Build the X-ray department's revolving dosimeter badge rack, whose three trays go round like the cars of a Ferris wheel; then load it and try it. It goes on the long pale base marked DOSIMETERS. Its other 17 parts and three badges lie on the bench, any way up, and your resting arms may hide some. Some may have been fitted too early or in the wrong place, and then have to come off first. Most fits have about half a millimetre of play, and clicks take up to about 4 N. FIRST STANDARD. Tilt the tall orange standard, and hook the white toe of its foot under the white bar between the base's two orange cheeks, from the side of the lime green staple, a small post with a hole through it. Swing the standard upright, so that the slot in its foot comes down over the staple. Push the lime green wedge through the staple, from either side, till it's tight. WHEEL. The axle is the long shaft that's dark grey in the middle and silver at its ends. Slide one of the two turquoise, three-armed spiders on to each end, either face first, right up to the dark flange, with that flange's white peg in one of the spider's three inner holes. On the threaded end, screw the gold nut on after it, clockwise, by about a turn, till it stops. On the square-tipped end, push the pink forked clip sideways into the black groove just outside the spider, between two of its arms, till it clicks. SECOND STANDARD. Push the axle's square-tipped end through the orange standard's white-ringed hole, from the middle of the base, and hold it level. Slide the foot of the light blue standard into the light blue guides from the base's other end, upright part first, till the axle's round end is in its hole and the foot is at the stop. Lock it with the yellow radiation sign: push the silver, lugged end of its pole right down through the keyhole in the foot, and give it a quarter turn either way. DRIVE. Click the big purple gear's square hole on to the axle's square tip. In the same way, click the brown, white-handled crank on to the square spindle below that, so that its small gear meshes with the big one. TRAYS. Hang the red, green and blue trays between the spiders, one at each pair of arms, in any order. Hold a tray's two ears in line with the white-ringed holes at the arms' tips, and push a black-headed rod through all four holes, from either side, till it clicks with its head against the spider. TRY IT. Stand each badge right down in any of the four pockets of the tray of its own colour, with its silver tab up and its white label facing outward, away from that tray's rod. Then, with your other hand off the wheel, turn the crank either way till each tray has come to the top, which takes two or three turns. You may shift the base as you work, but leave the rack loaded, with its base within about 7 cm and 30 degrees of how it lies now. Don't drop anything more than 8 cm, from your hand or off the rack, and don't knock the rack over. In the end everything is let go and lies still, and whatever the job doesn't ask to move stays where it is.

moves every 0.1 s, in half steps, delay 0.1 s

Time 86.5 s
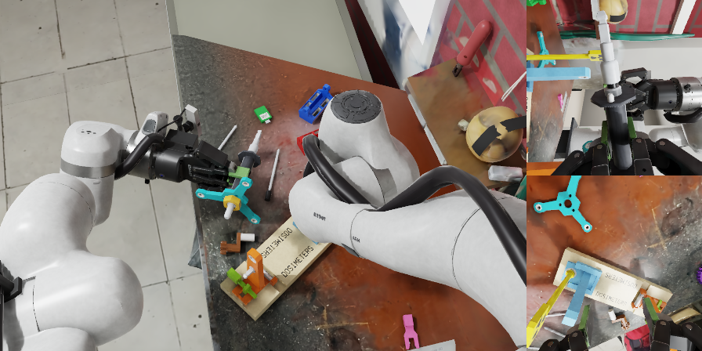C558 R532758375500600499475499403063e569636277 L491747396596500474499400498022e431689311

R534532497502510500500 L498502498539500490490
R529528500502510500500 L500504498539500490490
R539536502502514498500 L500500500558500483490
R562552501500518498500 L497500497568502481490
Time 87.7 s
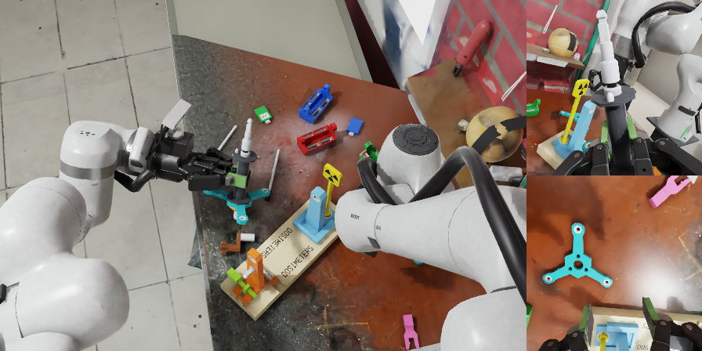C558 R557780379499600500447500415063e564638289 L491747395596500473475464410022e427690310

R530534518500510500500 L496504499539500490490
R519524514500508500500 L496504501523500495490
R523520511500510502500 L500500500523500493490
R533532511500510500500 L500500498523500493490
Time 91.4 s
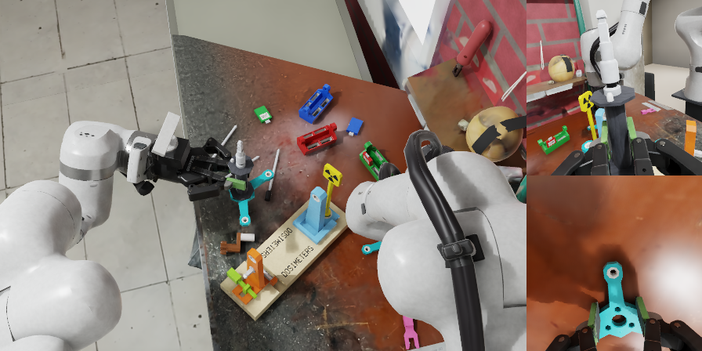C558 R571803385500600500433500426047e556650312 L490747395596500473473500404022e426691309

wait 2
R500478500
R500456498
R495432497500494500490
R494426493500488500490
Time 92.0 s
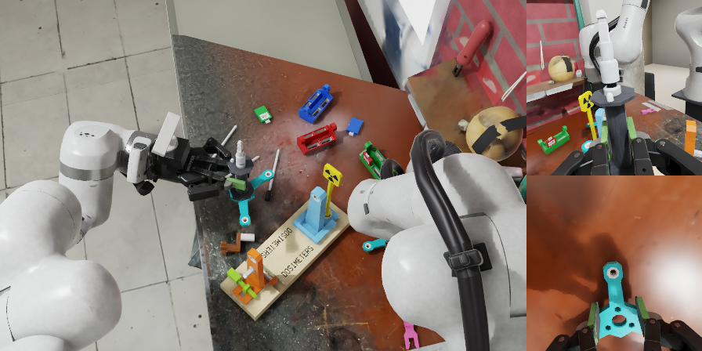C558 R570796386500600500435500424047e558646306 L490747395596500473473500404022e426691309

R492414492500480500490
R492402490500474500490
R489390486500470500490
R489390486500470500490
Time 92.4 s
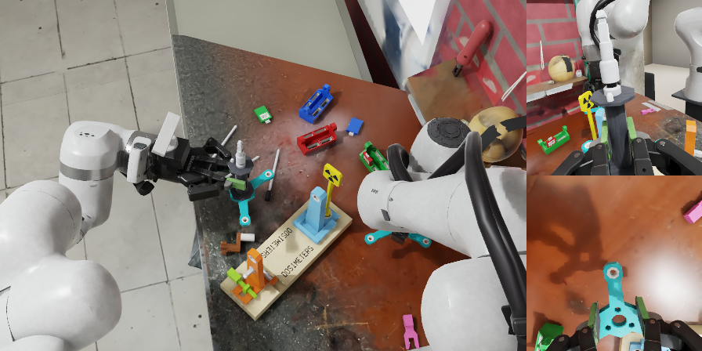C558 R568776384500600501450501414047e566639291 L490747395596500473473500404022e426691309

R485392489500470498490
R484392491500470498490
R466398495500470500490
R451406498500470500490
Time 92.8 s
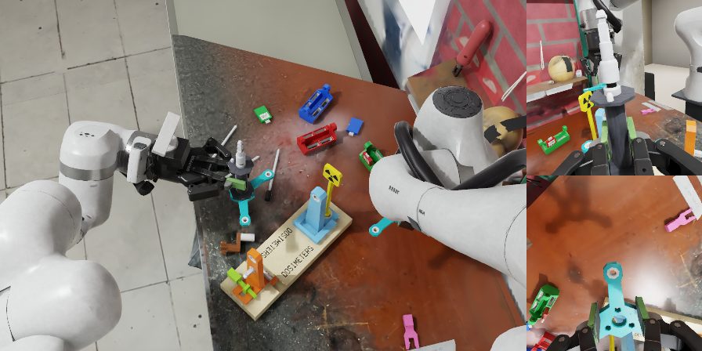C558 R564754382500600501470501405047e574636276 L490747395596500473473500404022e426691309

R437412501500470500490
R433414504500470498490
R433414504498470500490
R434416506498470500490
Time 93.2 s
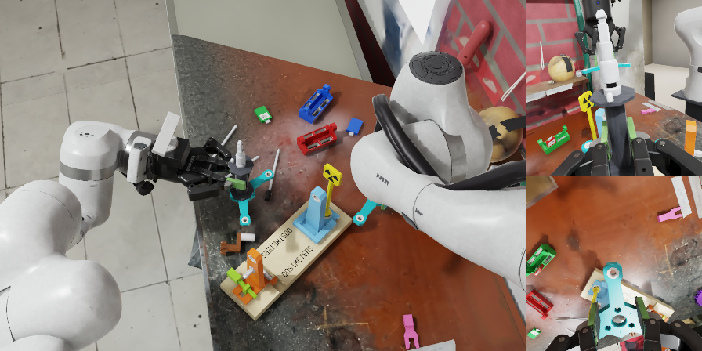C558 R550737383500600501493501400047e576635271 L490747395596500473473500404022e426691309

R432416507500470500490
R429416505500470500490
R421426511498470500490
R416438518498468500490
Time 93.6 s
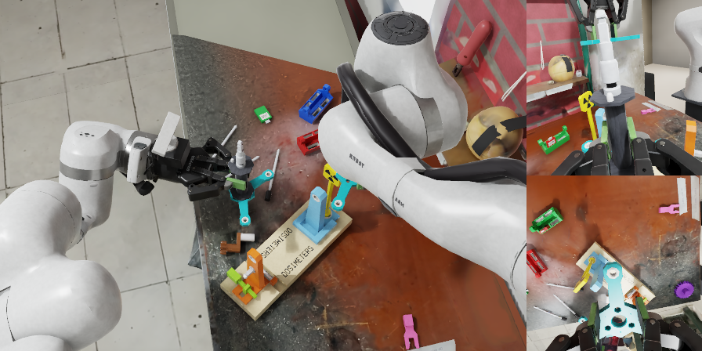C558 R535720384500600501515501401047e574635272 L490747395596500473473500404022e426691309

R420464526500472500490
R429476524500478500490
R438480524498480502490
R436480524498480500490
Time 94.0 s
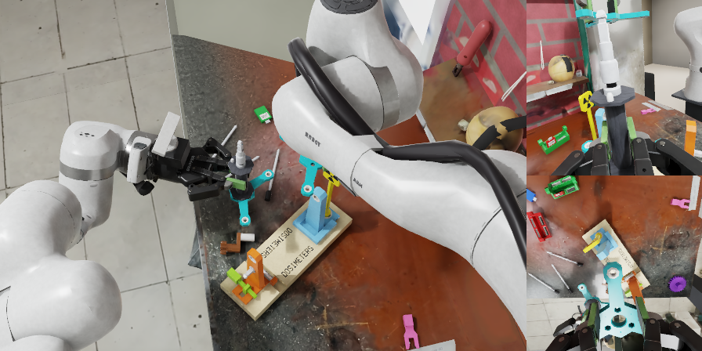C558 R519715389499600501533502406047e567636278 L490747395596500473473500404022e426691309

R432482525500480500490
R433482523500480500490
R433480523498480502490
R436480524498480500490
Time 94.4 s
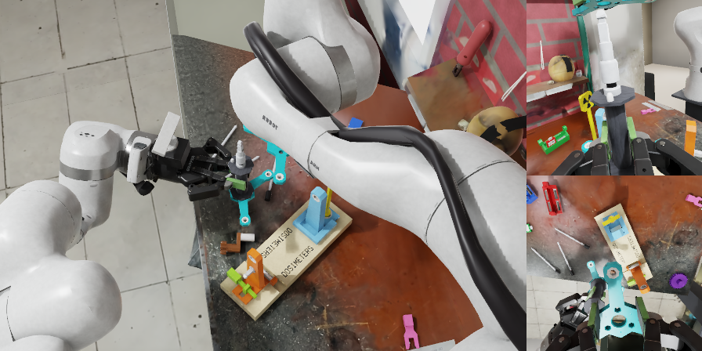C558 R505711393499600501547501412047e559637285 L490747395596500473473500404022e426691309

R438482524500482500490
R460486515500490500490
R470496511498492500490
R472504510498490500490
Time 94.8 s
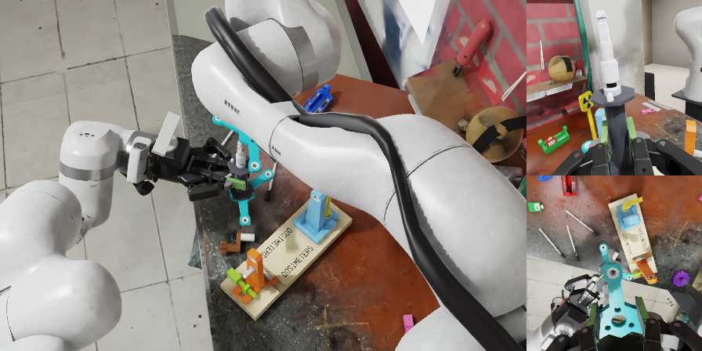C558 R496709396499600501555501417047e553640290 L490747395596500473473500404022e426691309

R466508514500490500490
R473506510500492502490
R485500507
R493506504
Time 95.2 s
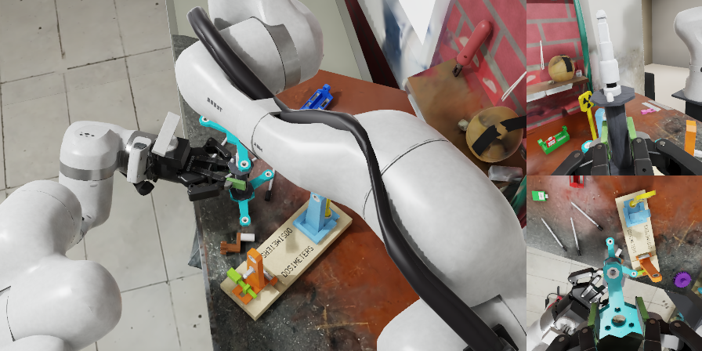C558 R491711398499600501560501420047e550641293 L490747395596500473473500404022e426691309

R497512505
R498514502
R500512502
R500512502
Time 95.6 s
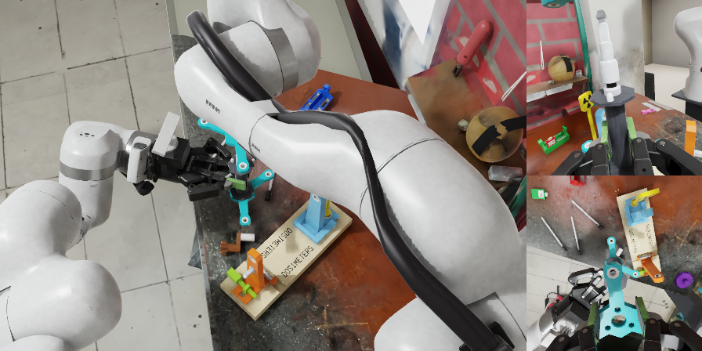C558 R490714398499600501560501420047e550641293 L490747395596500473473500404022e426691309

R498510502
R498506502
hold
hold
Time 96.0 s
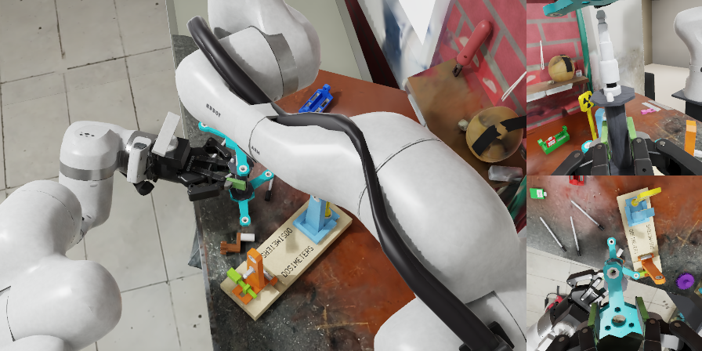C558 R490716398499600501560501420047e550641293 L490747395596500473473500404022e426691309

hold
R500502500
R500508500
R500512500
R500512500
R500510500
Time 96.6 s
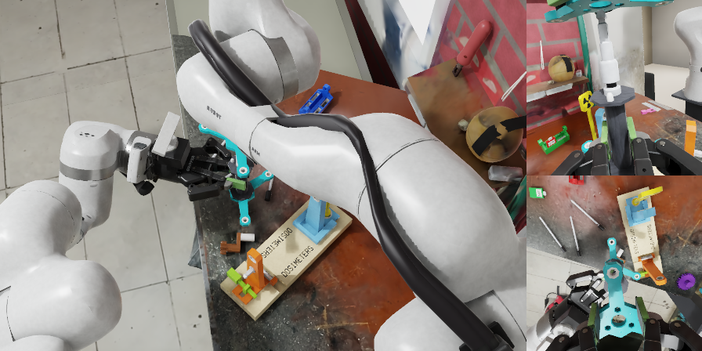C558 R490717398499600501560501420047e550641293 L490747395596500473473500404022e426691309

R500512500
R500512500
R500512502
R498510502
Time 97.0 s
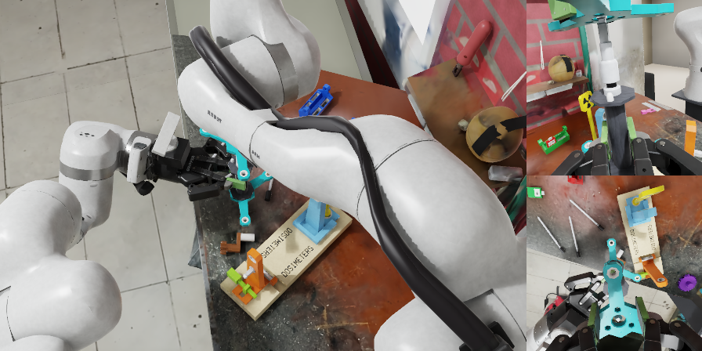C558 R490720398499600501560501420047e549642293 L490747395596500473473500404022e426691309

R498512502
R500512500
R500512500
R500512500
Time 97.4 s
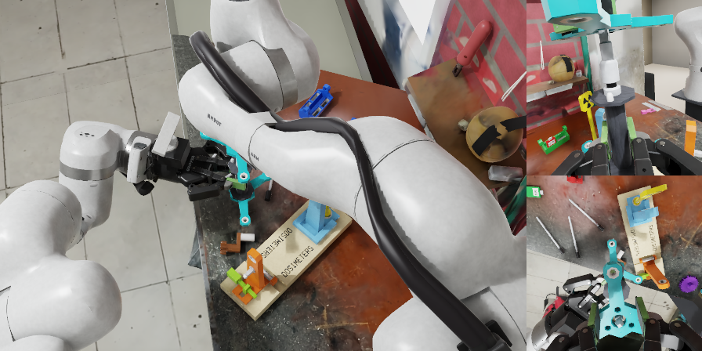C558 R490722398499600501560501420047e549642293 L490747395596500473473500404022e426691309

R498512500
R500512500
R500510502
R500510502
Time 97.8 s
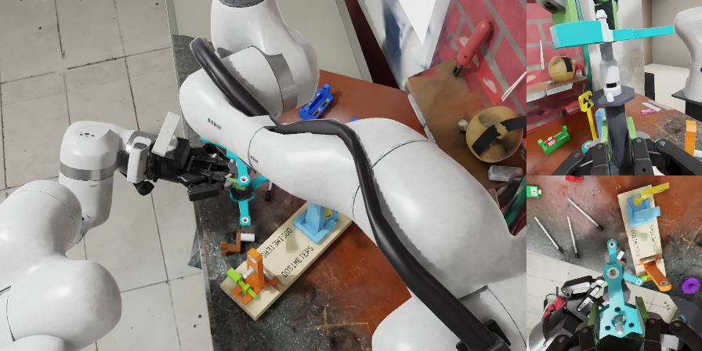C558 R490725398499600501560501420047e549642294 L490747395596500473473500404022e426691309

R498512500
R498514500
R498512500
R500512502
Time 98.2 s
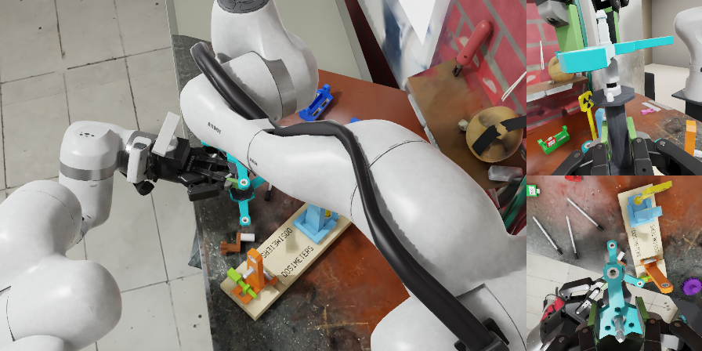C558 R490727398499600501560501420047e549642294 L490747395596500473473500404022e426691309

R500512500
R500512500
R498510500
R498512500
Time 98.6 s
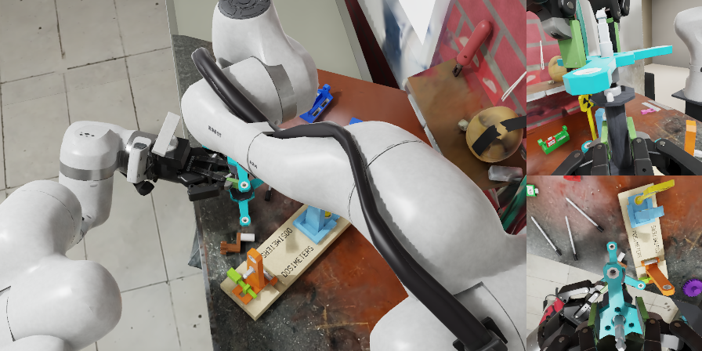C558 R490729398499600501560501420047e549642294 L490747395596500473473500404022e426691309

R498514502
R500512502
R500510500
R500510500
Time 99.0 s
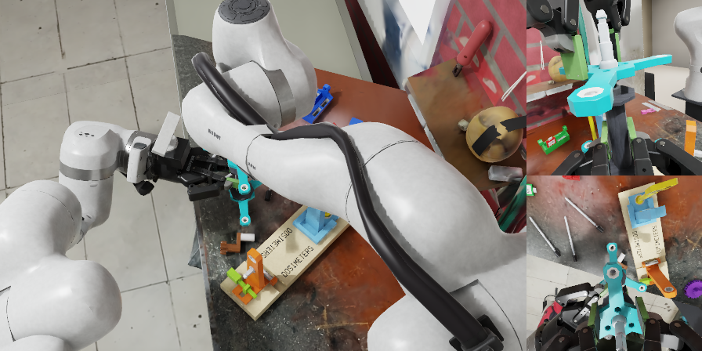C558 R490732398499600501560501420047e548642295 L490747395596500473473500404022e426691309

R498512500
R498512500
R498512500
R500512500
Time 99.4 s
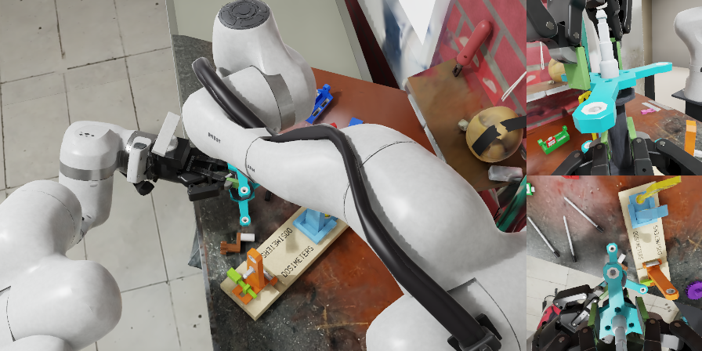C558 R490734398499600501560501420047e548643295 L490747395596500473473500404022e426691309

R500512500
R500512502
R498514502
R498508500
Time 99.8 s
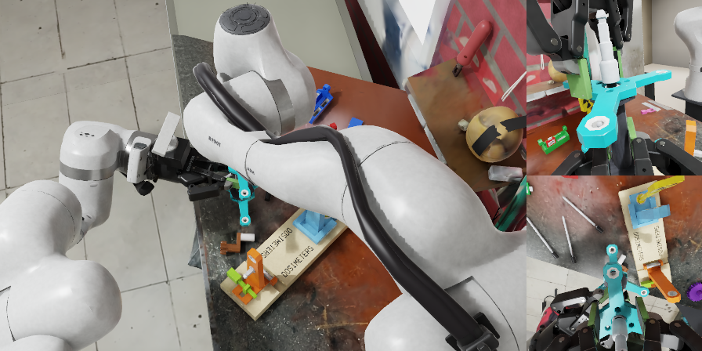C558 R490737398499600501560501420047e548643295 L490748395596500473473500404022e426691309

hold
L502496500
L502496500
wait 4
R500502500
R498500500
R498500500500500500514
R498500500500500500510
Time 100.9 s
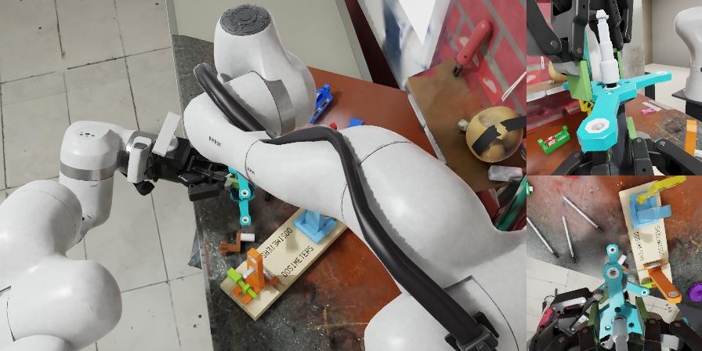C558 R490736399499600501560502420047e548643295 L490747395596500473473500404022e426691309

R498502500500500500510
L498506500
R500476500 L496510501
R500452500 L498506500
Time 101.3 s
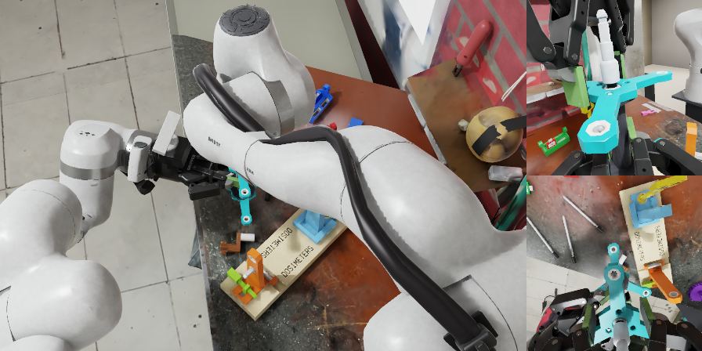C558 R490736399498600501560502420057e548643295 L491747395596499473473500404022e426691309

R503430497 L498504500
R505428497
R508432498
R512434497500498498500
